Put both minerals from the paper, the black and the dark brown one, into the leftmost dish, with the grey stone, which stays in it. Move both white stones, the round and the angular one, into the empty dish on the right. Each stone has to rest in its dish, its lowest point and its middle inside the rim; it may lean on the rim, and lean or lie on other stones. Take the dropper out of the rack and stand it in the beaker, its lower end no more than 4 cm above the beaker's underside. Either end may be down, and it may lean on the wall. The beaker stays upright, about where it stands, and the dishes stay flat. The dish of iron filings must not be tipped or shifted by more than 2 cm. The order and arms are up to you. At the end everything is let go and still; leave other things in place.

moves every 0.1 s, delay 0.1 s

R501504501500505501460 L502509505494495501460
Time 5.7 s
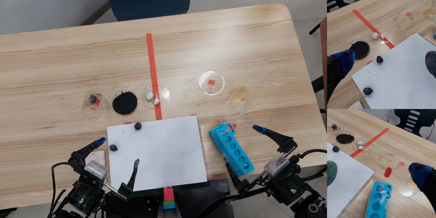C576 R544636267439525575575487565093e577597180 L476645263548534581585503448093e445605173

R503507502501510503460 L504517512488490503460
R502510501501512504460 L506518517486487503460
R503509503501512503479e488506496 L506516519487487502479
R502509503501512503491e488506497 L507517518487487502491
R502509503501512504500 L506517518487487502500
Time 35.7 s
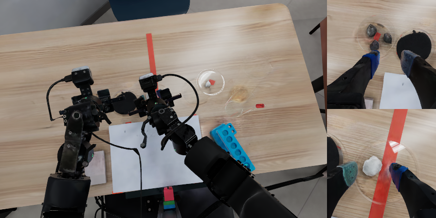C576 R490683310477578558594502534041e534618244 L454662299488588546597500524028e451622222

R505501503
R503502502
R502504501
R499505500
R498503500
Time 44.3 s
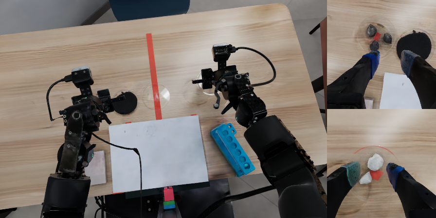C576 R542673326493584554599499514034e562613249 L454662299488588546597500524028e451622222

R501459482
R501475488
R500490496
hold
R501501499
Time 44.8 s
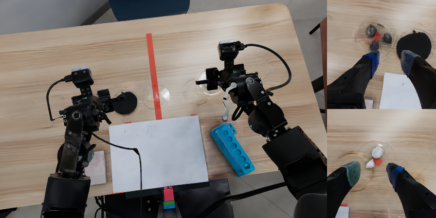C576 R542663321492583555599499515034e571613245 L454662299488588546597500524028e451622222

hold
hold
hold
hold
hold
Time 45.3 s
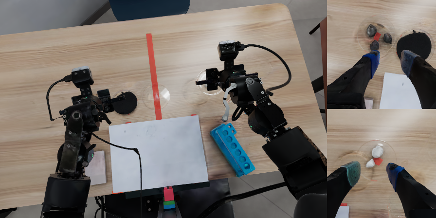C576 R542663321492583555599499515034e571613245 L454662299488588546597500524028e451622222

hold
hold
hold
hold
hold
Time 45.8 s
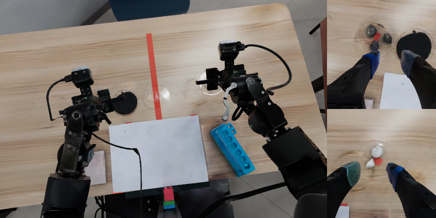C576 R542663321492583555599500515034e571613245 L454662299488588546597500524028e451622222

hold
hold
hold
hold
hold
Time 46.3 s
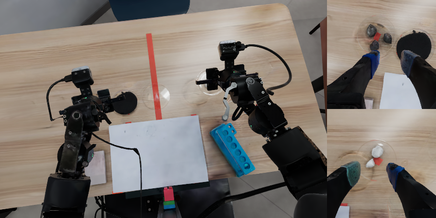C576 R542663321492583555599500515034e571613245 L454662299488588546597500524028e451622222

done
